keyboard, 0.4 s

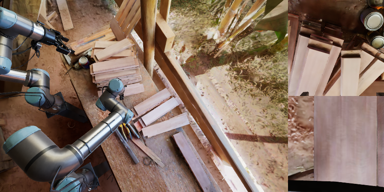R -178 1031 372, -5 97 23, -21 -24 95, 72. L -425 698 528, 40 89 24, -50 0 87, 88. Camera 1100, 0 95 31, 100 0 0

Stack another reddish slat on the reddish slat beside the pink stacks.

R> a2 f15 w9 x40
